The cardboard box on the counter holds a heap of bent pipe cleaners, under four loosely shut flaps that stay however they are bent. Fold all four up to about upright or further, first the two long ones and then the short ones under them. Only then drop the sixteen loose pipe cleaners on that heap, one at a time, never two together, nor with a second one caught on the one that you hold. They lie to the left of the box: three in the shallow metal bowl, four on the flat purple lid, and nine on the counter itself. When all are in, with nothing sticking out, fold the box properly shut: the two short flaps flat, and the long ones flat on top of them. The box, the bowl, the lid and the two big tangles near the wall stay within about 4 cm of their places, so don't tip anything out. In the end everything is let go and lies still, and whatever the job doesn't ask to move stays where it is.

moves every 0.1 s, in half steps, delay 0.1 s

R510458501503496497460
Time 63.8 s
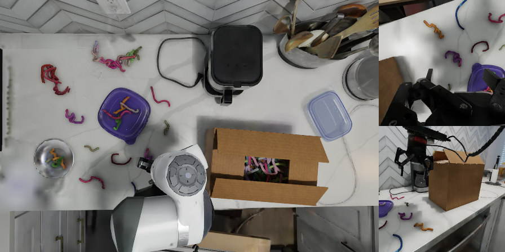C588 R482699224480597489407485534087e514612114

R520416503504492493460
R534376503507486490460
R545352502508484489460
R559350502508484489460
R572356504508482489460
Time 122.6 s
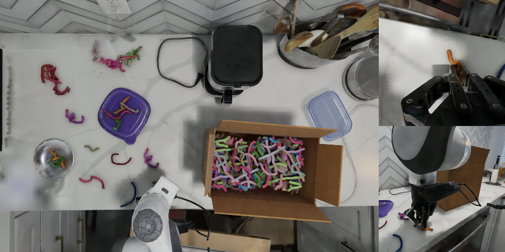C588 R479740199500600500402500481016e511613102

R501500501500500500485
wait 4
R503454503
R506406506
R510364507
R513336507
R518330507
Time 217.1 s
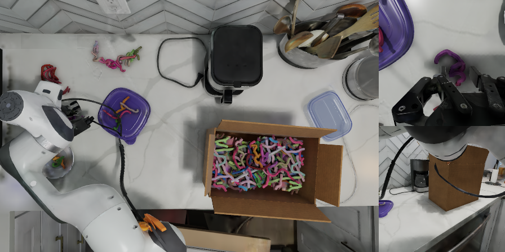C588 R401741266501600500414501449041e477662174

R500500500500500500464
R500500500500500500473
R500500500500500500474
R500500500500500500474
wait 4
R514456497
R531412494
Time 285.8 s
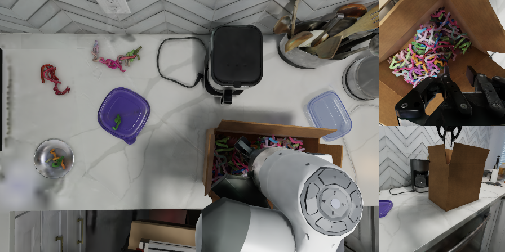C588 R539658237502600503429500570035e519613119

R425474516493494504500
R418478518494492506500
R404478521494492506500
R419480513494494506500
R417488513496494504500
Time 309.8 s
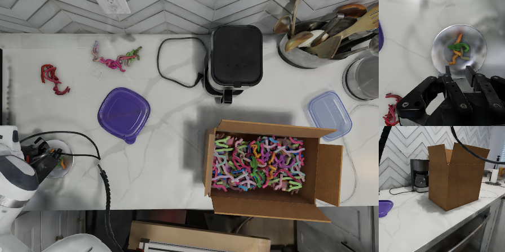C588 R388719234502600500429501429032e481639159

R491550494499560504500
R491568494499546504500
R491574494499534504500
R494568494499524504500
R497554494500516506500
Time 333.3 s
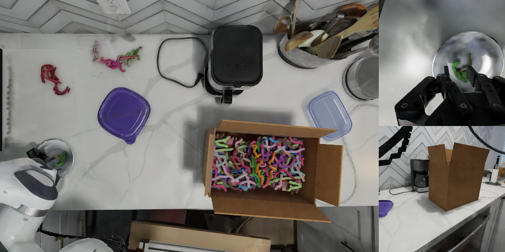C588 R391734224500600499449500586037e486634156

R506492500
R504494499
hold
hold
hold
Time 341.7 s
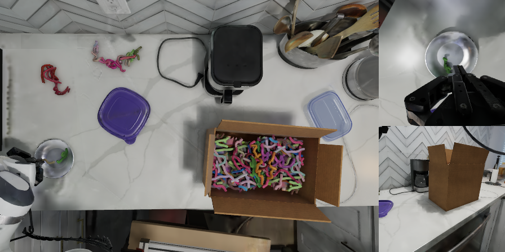C588 R387717228502600502435500576005e482635155

R477502506496498504495
R482498507
R489496506
R496494504
R500496500
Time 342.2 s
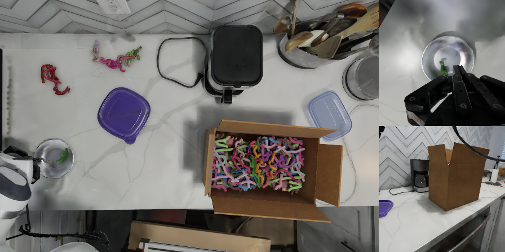C588 R384717229501600500435500576005e481638157

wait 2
R504500499
R504500499
R504500499
R504500499
R504500499
R504500499
R504500499
R531486500
R557470500
R581456498
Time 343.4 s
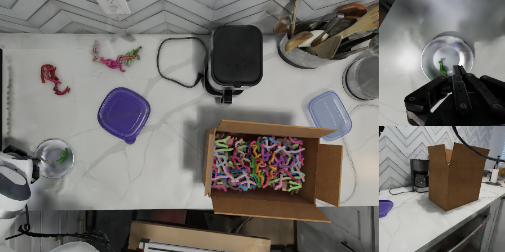C588 R384717229500600500435500576005e480638157

R572458495
R592446489
R610438485
R631426486
R646418486
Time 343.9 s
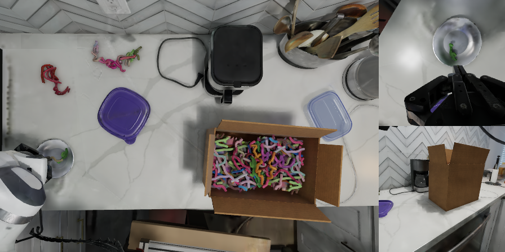C588 R399707230500600499435500576005e490629151

R650414485
R650416482
R647418482
R646420483
R643420486
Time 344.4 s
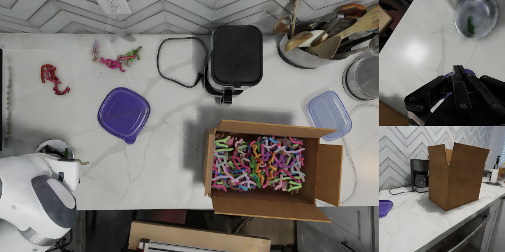C588 R425691230500600499435501576005e502618137

R641420488
R641420490
R640420492
R623432492
R606442492
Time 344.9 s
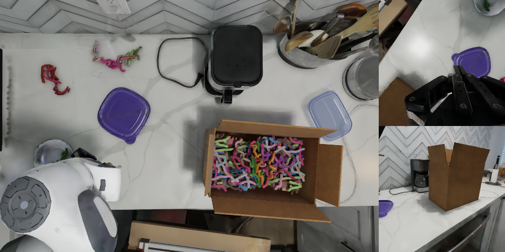C588 R451675229501600499435501576005e509614124

R593452494
R566468495
R566470498
R572468498
R582462499
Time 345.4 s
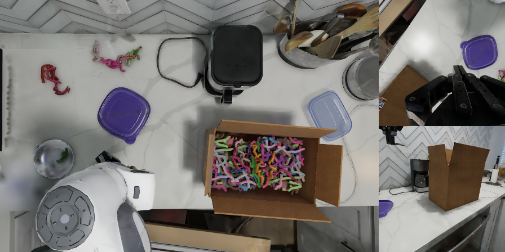C588 R467666228501600500435501576005e512613117

R568468499
R571466499
R575466501
R585464502
R571470505
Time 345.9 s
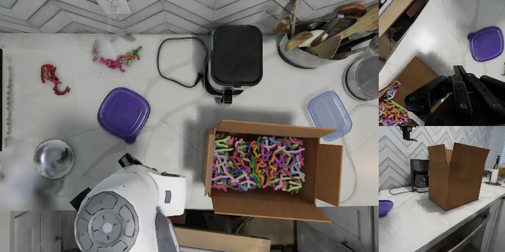C588 R479661227501600500435501576005e514612114

R574470505
R578470506
R589470506
R575474506
R579478508
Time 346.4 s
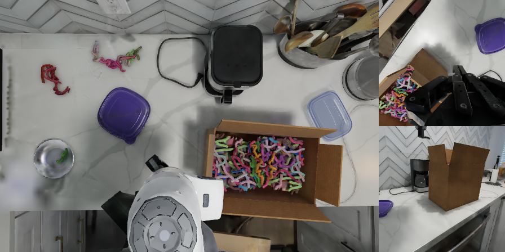C588 R495656227499600499435500576005e516612111

R583482506
R596484508
R582486508
R585492508
R589498506
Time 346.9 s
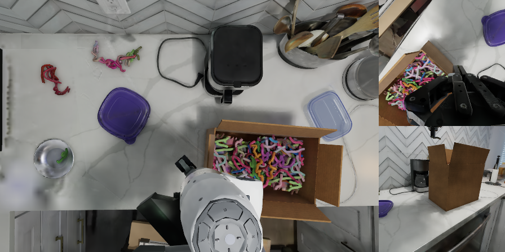C588 R509654227498600500435499576005e518612110

R600502506
R585504505
R585514505
R586524504
R596534505500500494496
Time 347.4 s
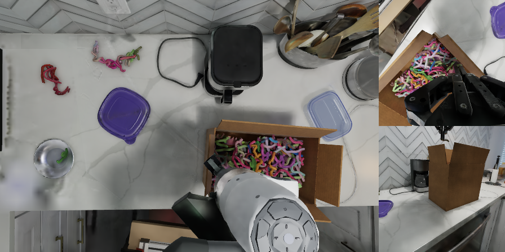C588 R523655227498600499435499576005e519612110

R579530508503500494496
R581536512503500494496
R582544513504500493496
R589552512504500493496
R575544512504500493496
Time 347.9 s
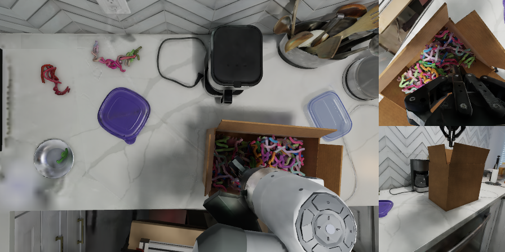C588 R535660226497600498435500576004e520612110

R575550512504500493496
R574554514504500493496
R579562513504500493496
R569554512504500493496
R562550514504498493496
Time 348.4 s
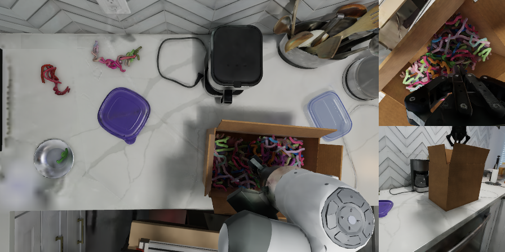C588 R548670225497600498435499576004e522612110

R554544514504498493496
R548540514504498493496
R547536512503500494496
R543530514501500493496
R538524512503500491496
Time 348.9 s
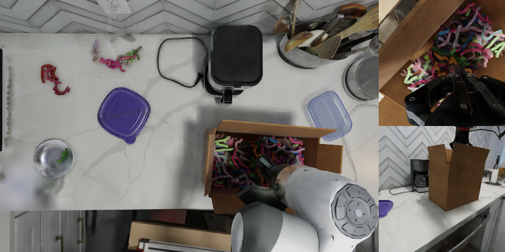C588 R554677225497600499435499576004e522612110

R535522515503500491496
R534520514504498493496
R534520514504498493496
R535520512504500493496
R531516511504500493496
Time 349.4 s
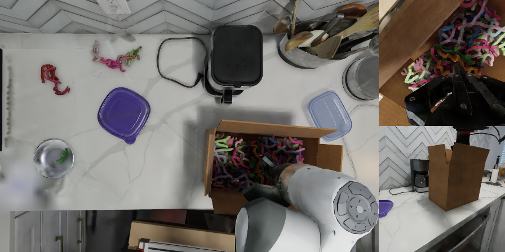C588 R558681225497600499435499576004e523612111

R527510513501500493496
R524506513501498493496e494500511
R523504514501498493496
R520504514503500491496
R516502515503500494496
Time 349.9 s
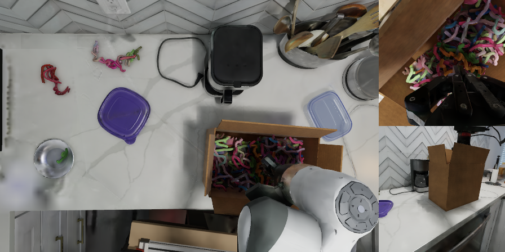C588 R559683225498600499435499576004e522612112

R513502513503500494496
R511502508
R509500506
R504498501
hold
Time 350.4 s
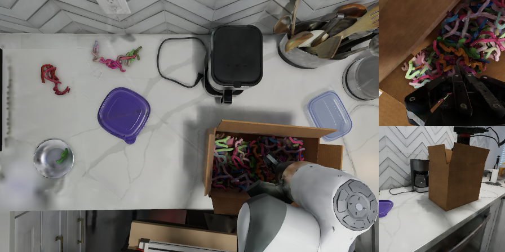C588 R561683227500600500435500576004e522612113

hold
hold
R469464500500500500540
R438428501500500500540
R409398498499500501540
R394382491499502501539
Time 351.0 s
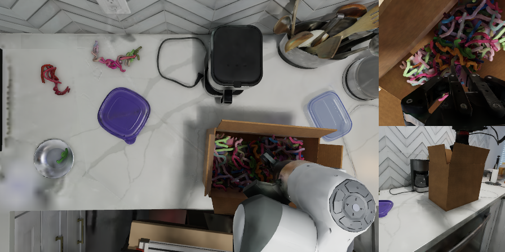C588 R558679228501600501433500575021e521612112

R384382490497502503529
R378390490497502503520
R383416491496502504510
R388436494497504506500
R394452494496504507500
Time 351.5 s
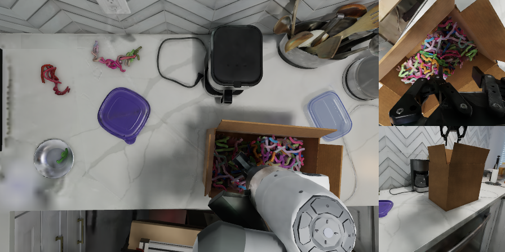C588 R538659228503600502431501572055e519612110

R424470492496504507500
R422478494494504506500
R414484494494504506500
R400486494494504506500
R417490494494504506500
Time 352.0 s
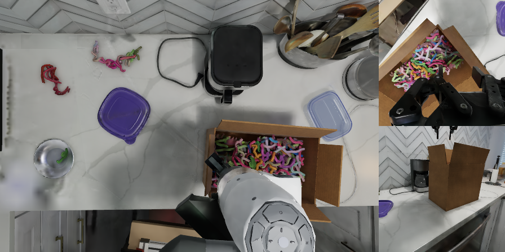C588 R523654228503600502430501571055e518612110

R415496495494504506500
R412502495496506507500
R400506497496504507500
R419504496494504506500
R418510498494504506500
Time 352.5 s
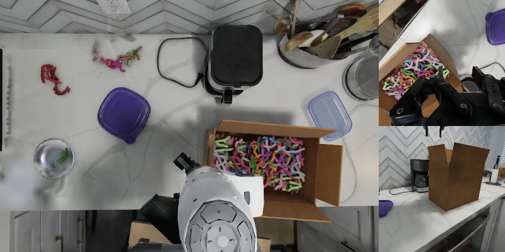C588 R509654228503600502429501570055e516612111

R414516499496504507500
R401522501497504506500
R419518502497506506500
R418524501497506506500
R415530501497504506500
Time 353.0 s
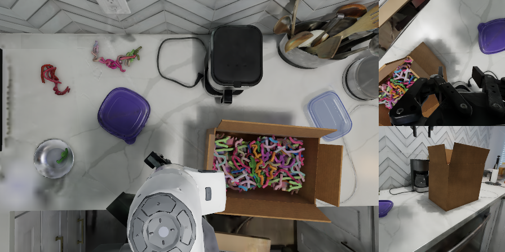C588 R496656229503600501428502569055e515612112

R407536501499504507500
R424530498500504506500
R424536495499504504500
R419540494499506504500
R409546495497506506500
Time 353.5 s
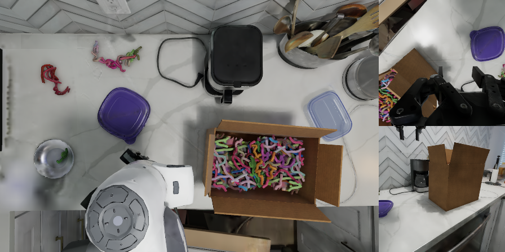C588 R483661230502600501427501568055e514612115

R428538494497506506500
R428542494497504506500
R425544494497504506500
R412550492499504504500
R428542491499506504500
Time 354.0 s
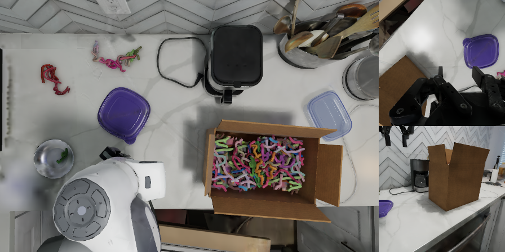C588 R469669231502600501426501567055e512613118

R428544491499506504500
R426548492499506504500
R419554494497504503500
R435544492497504503500
R433546493
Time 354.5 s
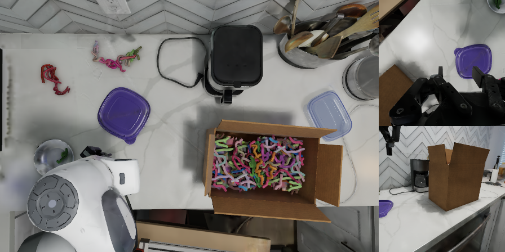C588 R456677231501600501425500566055e510613122

R432550495
R424556495
R439546493
R439548493499504499500
R435550495
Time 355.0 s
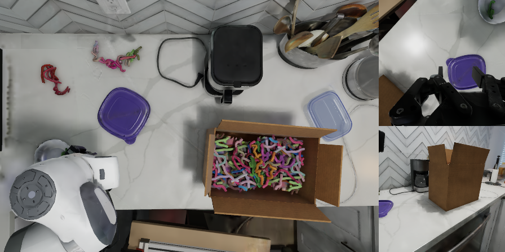C588 R444686231500600500424500565055e507615127

R425554496500504500500
R439542496
R436544496
R432546498499504499500
R421550498
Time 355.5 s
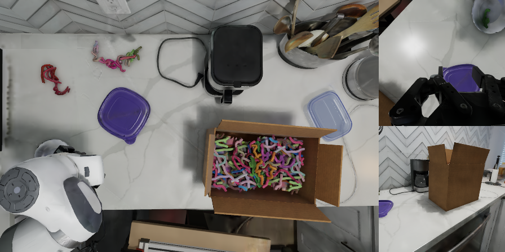C588 R434695230500600500423500564055e505616133

R434540499
R431542502500504500500
R426542503
R418548504
R432538501
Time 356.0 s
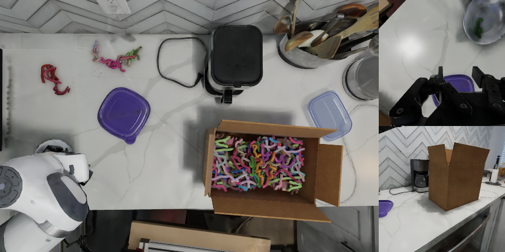C588 R422703230500600501422500563055e501619139

R428540502499504499500
R424542503
R417544502
R429538501
R435534501
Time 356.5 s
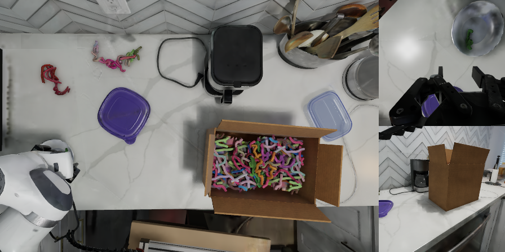C588 R410711231500600500421500562055e496624146

R442528502500506500500
R448522502
R452520500
R456518499
R462514499
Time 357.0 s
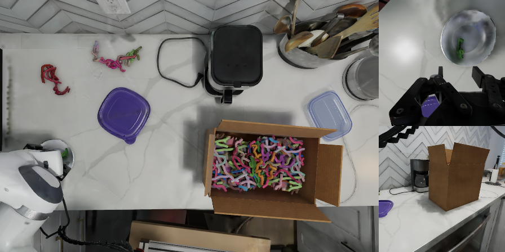C588 R402716231500600500421500561055e492628151

R466514497
R469512497
R472512497
R472512497
R476510496
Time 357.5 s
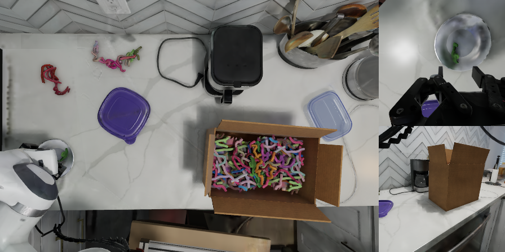C588 R398718231499600500421499561055e489630153

R482506496
R486504494
R489502494499506499500
R490502493500506497500
R490502493500506497500
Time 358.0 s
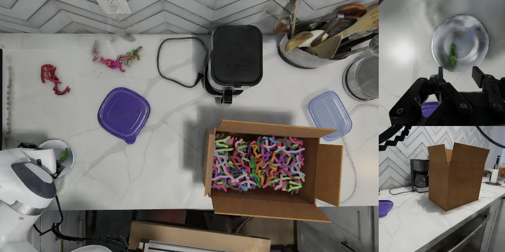C588 R396719232499600500421499561055e489631154

R493502493
R499502496
hold
R507500501
R506498500
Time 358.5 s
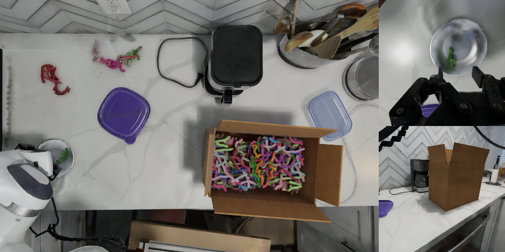C588 R395719231500600501423499563055e487632154

hold
hold
hold
hold
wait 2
R494528492500490500475
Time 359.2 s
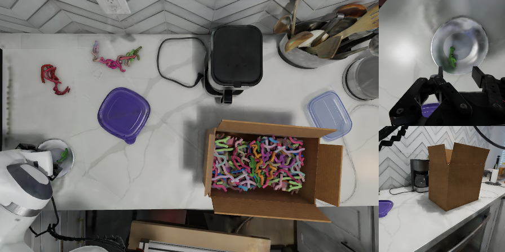C588 R395719231500600500423500564055e487632154

R487554485500480500475
R481574479499472501478
R483566483500474503489
R489560489501480504500
R493550493501484504500
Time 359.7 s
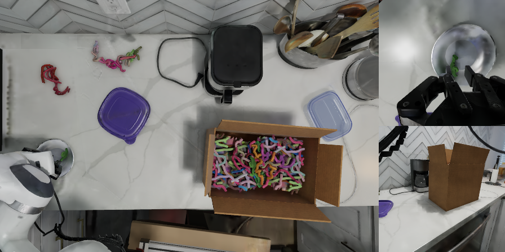C588 R393728228502600499418502557030e485634156

R494544494501486504500
R494540494501488504500
R496534496501488504500
R496530496503490506500
R497526497503490506500
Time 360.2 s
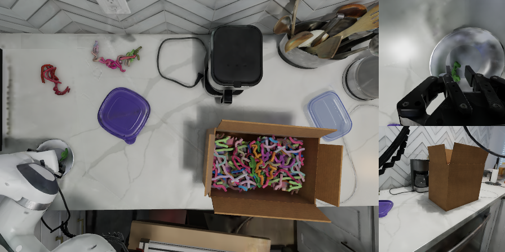C588 R392735227502600499415503553030e484636158

R497524497503490506500
R497522497501490504500
R497522497501490504500
R499516499501492504500
R499512499503492506500
